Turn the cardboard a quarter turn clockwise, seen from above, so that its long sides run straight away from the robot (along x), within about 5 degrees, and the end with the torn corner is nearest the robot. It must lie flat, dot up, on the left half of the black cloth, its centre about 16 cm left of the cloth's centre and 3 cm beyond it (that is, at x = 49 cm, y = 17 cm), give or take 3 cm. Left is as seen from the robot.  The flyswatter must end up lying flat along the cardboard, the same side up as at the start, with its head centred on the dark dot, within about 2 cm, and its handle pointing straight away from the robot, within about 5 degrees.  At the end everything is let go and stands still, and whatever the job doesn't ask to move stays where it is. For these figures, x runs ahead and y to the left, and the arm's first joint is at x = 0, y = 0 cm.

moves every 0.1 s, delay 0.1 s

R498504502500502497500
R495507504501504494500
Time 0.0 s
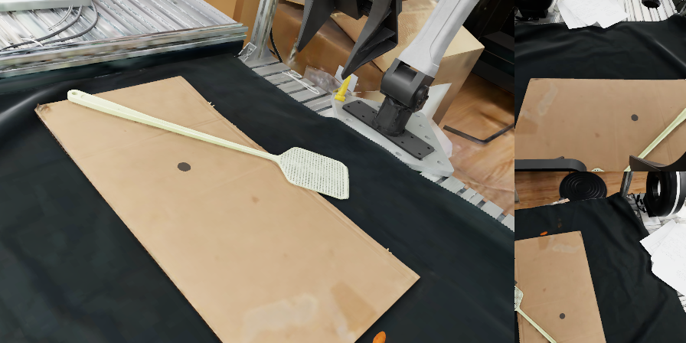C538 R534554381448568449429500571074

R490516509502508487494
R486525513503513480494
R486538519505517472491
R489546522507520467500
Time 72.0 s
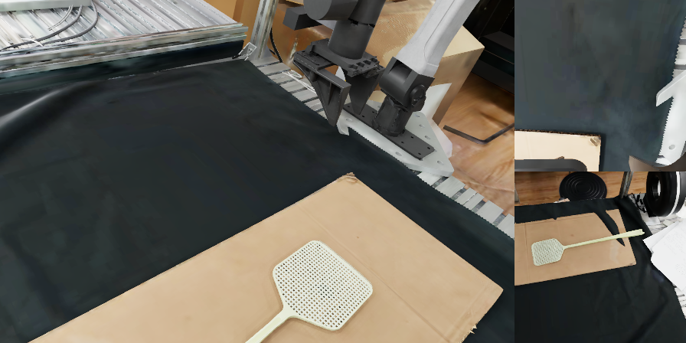C538 R558586405501600499568500573073

hold
hold
hold
hold
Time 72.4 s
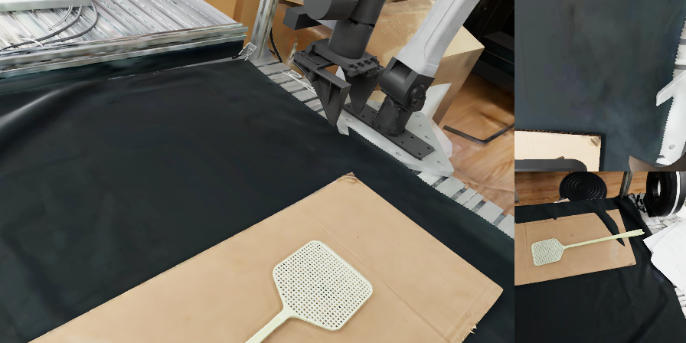C538 R558586405501600499568500573073

hold
hold
hold
hold
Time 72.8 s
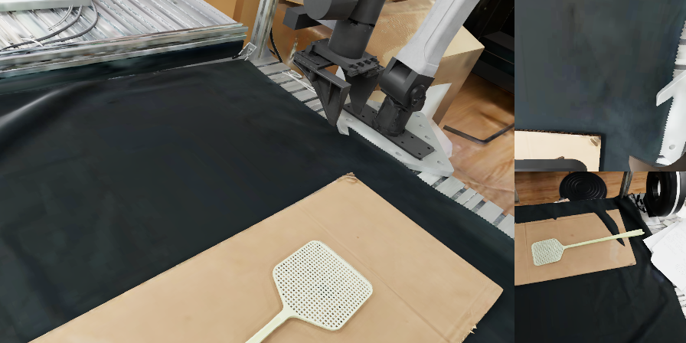C538 R558586405501600499568500573073

hold
hold
hold
hold
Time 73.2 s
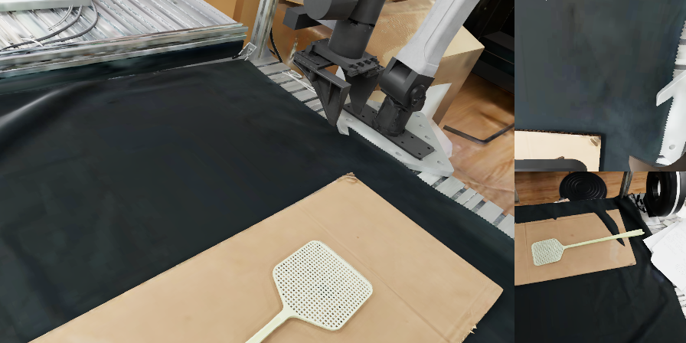C538 R558586405501600499568500573073

done
